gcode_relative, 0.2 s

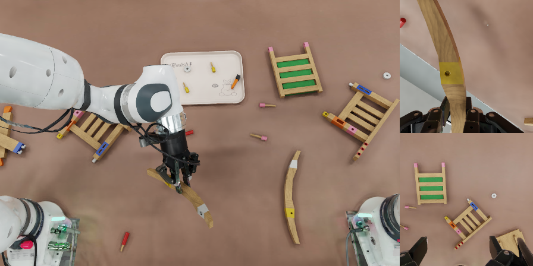R 492 -495 455, -6 -4 -100, 14 -99 3, 85. L 89 73 133, -77 -16 -61, 49 -77 -42, 22. Camera -82 7 1034, 35 2 -94, -1 -100 -2

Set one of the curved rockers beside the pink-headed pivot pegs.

T1 G91 G1 X-10.8 Y22.4 Z-10.3 A-0.5 B-0.2 C5.5 S80.8
T2 G91 G1 X8.8 Y-7.6 Z1.2 A2.3 B2.5 C4.4 S0.2
